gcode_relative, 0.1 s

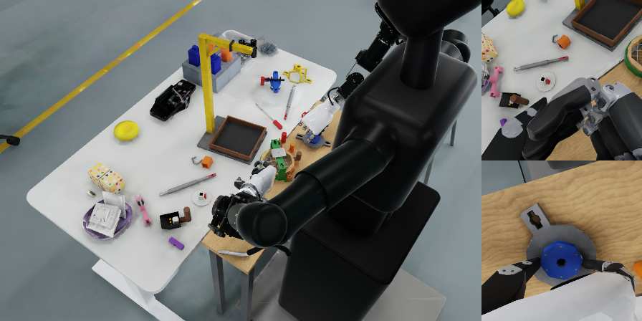R 286 -174 18, 1 1 -100, 17 98 1, 45, tips -14 112 193, -15 182 201, -26 128 150, -48 134 143, -69 139 137. L 283 233 190, 68 -10 -72, -45 -84 -31, 32, tips 57 129 192, 60 184 201, 60 135 146, 80 139 136, 101 145 128. Camera -145 775 1143, 40 -48 -78, -77 -64 0

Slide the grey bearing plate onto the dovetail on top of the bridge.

T1 G91 G1 X-1.9 Y-0.2 Z6.6 A-0.2 B0.2 C0.1 S0.0
T2 G91 G1 X0.0 Y0.0 Z0.0 A0.0 B0.0 C0.0 S37.2
